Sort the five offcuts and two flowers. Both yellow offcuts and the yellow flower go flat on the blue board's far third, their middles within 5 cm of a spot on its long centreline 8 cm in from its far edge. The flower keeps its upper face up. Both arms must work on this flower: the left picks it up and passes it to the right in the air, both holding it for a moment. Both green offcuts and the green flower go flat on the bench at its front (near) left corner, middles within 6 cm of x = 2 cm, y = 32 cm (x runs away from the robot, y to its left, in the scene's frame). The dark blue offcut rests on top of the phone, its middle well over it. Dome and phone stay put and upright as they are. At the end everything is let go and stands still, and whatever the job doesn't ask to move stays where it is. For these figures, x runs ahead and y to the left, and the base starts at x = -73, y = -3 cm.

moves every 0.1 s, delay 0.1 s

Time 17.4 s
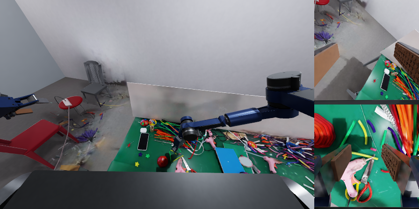C543 R539689328500600500578499562043 L369581332500564577585459533077 E500543

R499507499500500500493
R499509500500501500493
R500508500499501500495
R500508500500500500493
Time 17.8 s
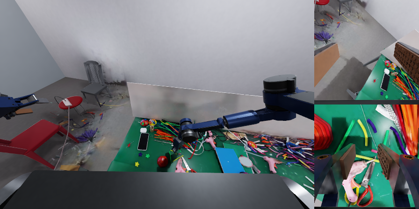C543 R539692328501600500579500561034 L369581332500564577585459533077 E500543

R500508499500500500493
R500507499
R500506500
R500505500500500500495
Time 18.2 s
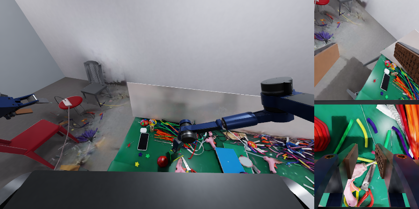C543 R539695328500600500579500561026 L369581332500564577585459533077 E500543

R499505499500500500495
R499505499
R500505500
R500504500
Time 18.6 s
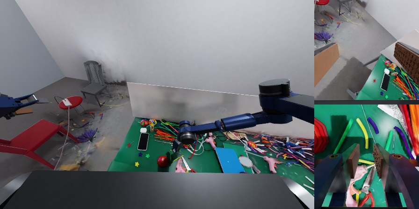C543 R538697328500600500579500561021 L369581332500564577585459533077 E500543

R500503500
R500503499
R500503499
R500503500
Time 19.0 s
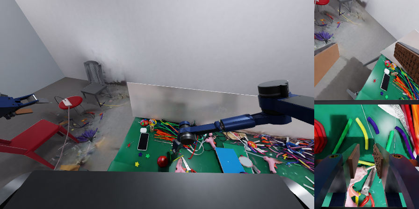C543 R538699328500600500579500561021 L369581332500564577585459533077 E500543

R500502500
R500502500
R500503500
R500503500
